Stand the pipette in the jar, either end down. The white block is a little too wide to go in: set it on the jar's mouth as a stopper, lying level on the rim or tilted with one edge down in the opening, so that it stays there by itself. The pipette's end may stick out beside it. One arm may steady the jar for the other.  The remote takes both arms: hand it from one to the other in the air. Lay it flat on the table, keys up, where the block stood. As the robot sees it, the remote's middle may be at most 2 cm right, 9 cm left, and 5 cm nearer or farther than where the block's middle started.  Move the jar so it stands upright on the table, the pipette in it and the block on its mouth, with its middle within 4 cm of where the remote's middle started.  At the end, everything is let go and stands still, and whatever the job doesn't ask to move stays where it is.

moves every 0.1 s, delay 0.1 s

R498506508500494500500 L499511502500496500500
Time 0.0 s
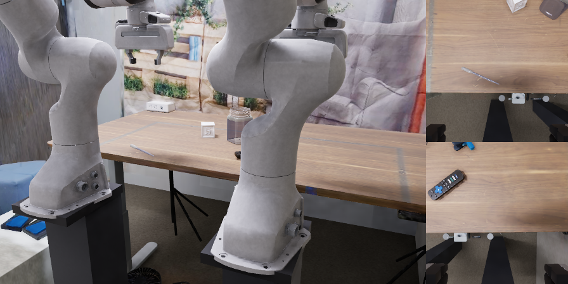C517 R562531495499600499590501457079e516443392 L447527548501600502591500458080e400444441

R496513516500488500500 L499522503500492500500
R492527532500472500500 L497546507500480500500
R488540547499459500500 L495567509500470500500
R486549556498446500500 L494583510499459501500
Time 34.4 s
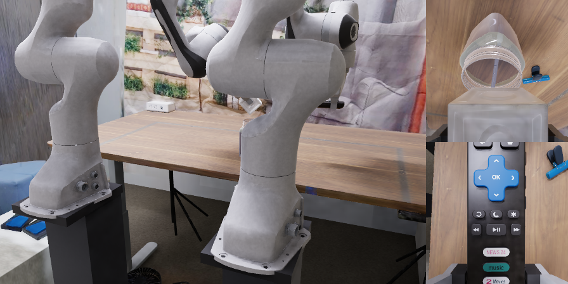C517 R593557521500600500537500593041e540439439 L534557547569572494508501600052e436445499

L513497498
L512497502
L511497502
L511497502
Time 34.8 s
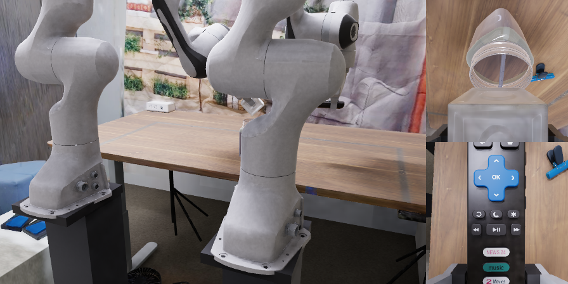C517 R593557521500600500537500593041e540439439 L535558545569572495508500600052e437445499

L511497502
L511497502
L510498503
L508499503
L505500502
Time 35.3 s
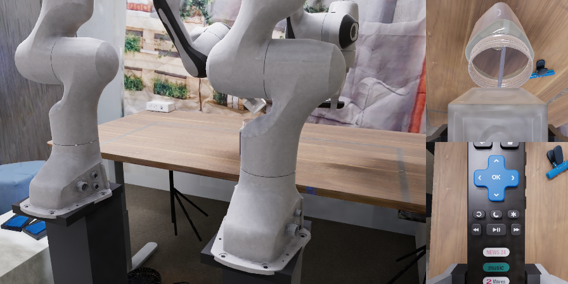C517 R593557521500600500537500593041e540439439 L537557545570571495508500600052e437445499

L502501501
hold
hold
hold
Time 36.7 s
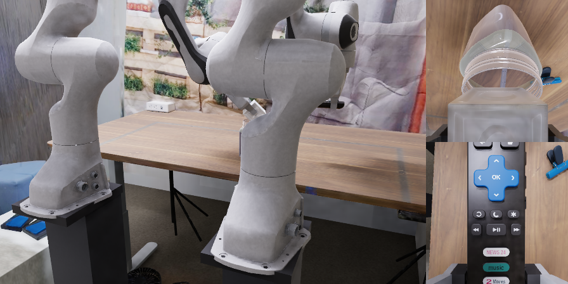C517 R593557521500600500537500593041e540439439 L537566545571570493508501600052e439449507

L503509503
L503506502
L502503502
L501502502
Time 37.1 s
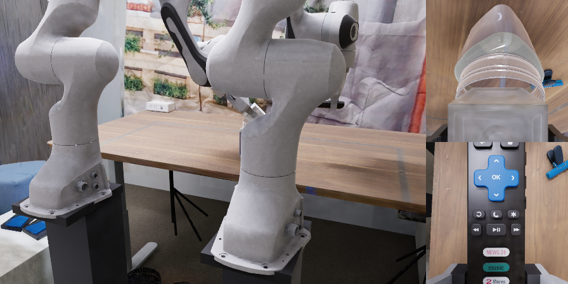C517 R593557521500600500537500593041e540439439 L537568546571570493508501600052e440451509

L501502502
L500502502
L501502501
hold
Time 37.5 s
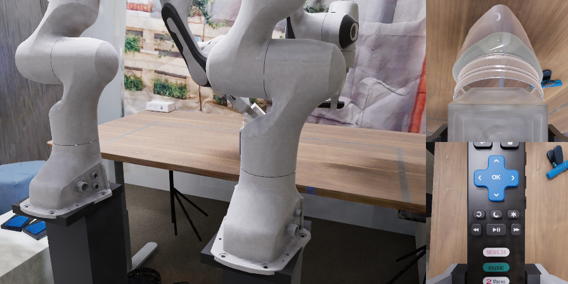C517 R593557521500600500537500593041e540439439 L537568546571570494508501600052e441451509

hold
hold
L500500500500500500527
L499500500500500500527
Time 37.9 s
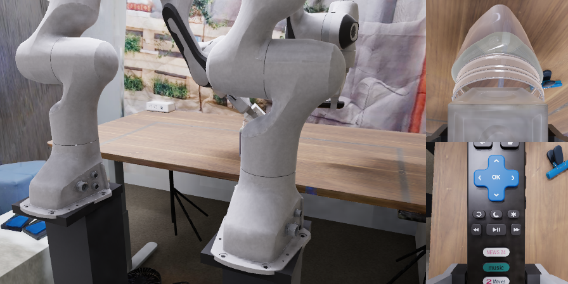C517 R593557521500600500537500593041e540439439 L538568546571571494508500600052e441451510

L499500500500500500526
L499500500500500500508
L499500500500500500505
L500500500500500500505
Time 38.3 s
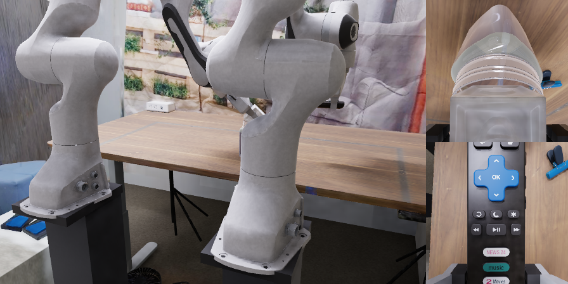C517 R593557521500600500537500593041e540439439 L538568546571571494508500600073e441451509

L500500500500500500505
L496495500500500500505
L492489500500500500505
R491497507 L488484501500500500505
R482494514 L484478501500500500505
R464488530 L473468504499501501505
R449484542 L464459506499501501505
R437483552 L453453519498503502505
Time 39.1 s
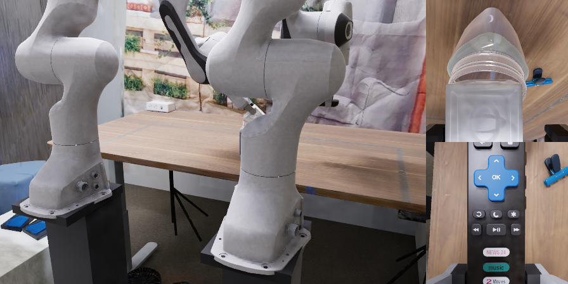C517 R588556525500600500536500593041e539439439 L535564549571570496507499600073e439448506

R432484556 L444451529498505504505
R431490557 L440455540498510509505
R433496559 L439462545499514514505
R435503560 L442468547499517517505
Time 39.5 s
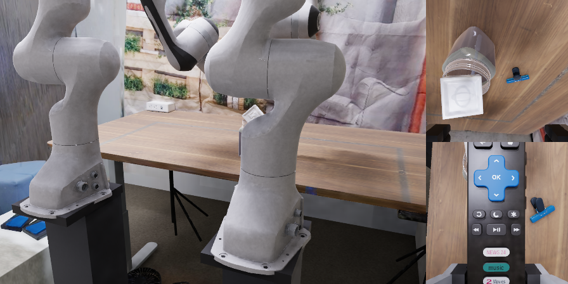C517 R566550541500600502536499593041e535440442 L523550563568573493513497599073e432443497

R436507562498502500490 L447471548500518519505
R436509563498502500490 L456475543499516517505
R436509564498502500490 L463478538499513514505
R442508560498502500490 L474486526498509511505
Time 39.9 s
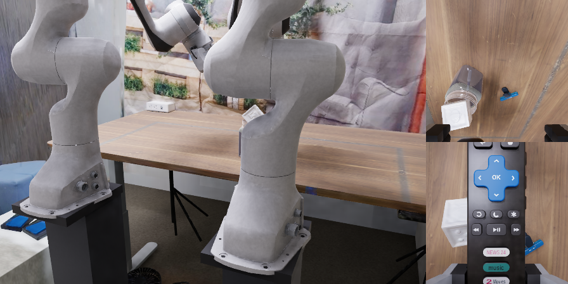C517 R545549557500600502536498593041e533443451 L507540579555583486531495595073e427442497

R449508555498502500490 L481493518497506508505
R463508544 L488499507496504506505
R474507534 L492503501495502505505
R487507523 L493504497495501505505
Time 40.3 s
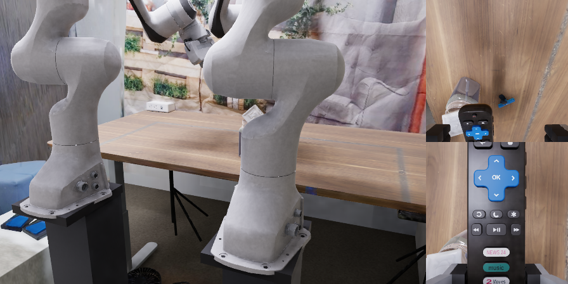C517 R529549570500600501536499593041e531447461 L503537586550585485536495593073e426442499

R494506515 L493503495495501505505
R497505510 L493503495496501505505
R498504507 L493502495496500505505
R498504506 L494501497497500504505
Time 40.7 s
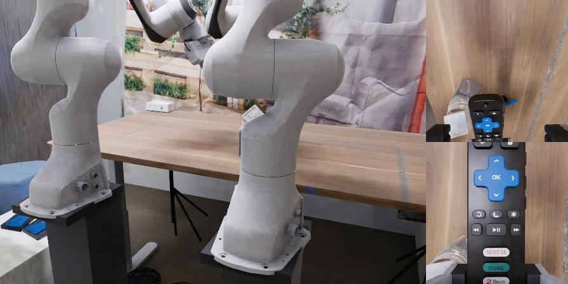C517 R528550574500600500536500593041e531449465 L503537586548586483537497593073e426443500

R498504505 L496501498498500502505
R497503503 L498500499499500501505
R498502502 L499500499499500500505
L500500499500500500505
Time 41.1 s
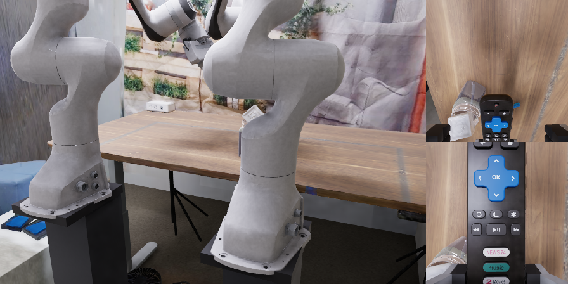C517 R527551575500600500537500593041e531450466 L501537586546587481537500593073e426443500

L501500499500500500505
L501500499500500500505
L501500500500500500505
L501500500500500500505
L500500500500500500505
L500500500500500500505
L500500500500500500505
L500500500500500500505
L500500500500500500505
L500500500500500500505
L500500500500500500505
L500500500500500500505
L500500500500500500505
L500500500500500500505
L500500500500500500505
L500500500500500500505
L505509498500500500494
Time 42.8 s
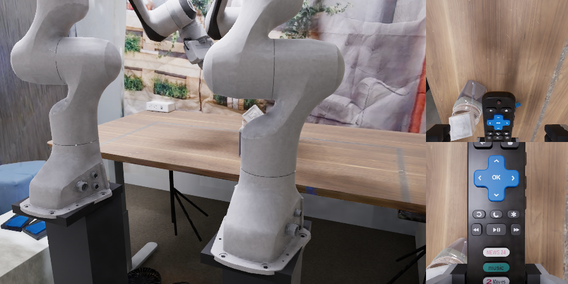C517 R527551575500600500537500593041e531451466 L501537585546587481537501593073e426443500

L510517497500500500494
L516528495500501500495
L521536495
L520534496
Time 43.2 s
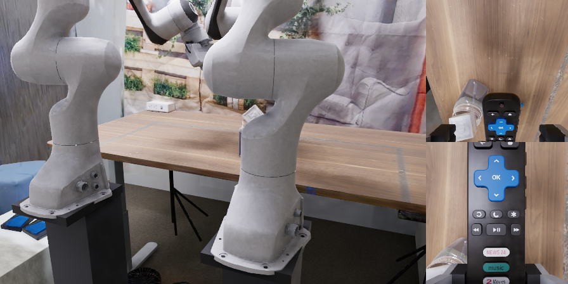C517 R527551575500600500537500593041e531451466 L504541584546586479538502592064e426444502

L517530496
L511519499503499500500
L505510501503499500500
L502504502503499500500
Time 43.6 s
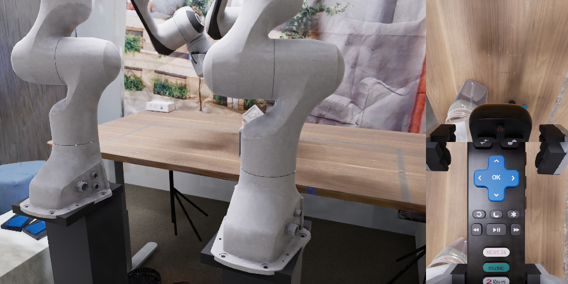C517 R527551575500600500537500593041e531450466 L508549582546586477539503592064e428446507

L501502502504499500500
L501502502504499500500
L501502502503499500500
L501502500
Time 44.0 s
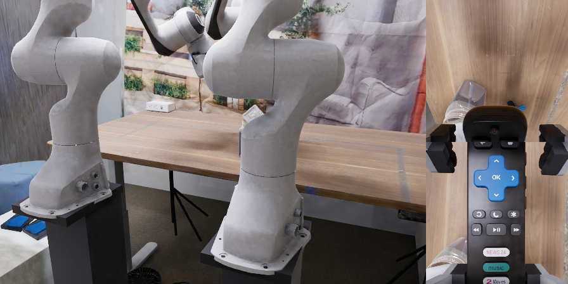C517 R527551575500600499537500593041e531450466 L509549583546586479539502592064e428446508

L500502499
L499503499
L498502499
L498501499
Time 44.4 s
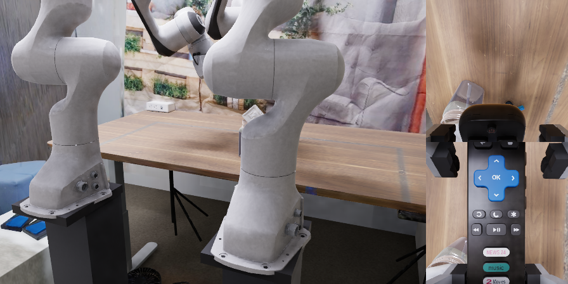C517 R527551575500600499537500593041e531450466 L509550583546587480538501592064e429446508

hold
hold
hold
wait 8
L499499500500500500460
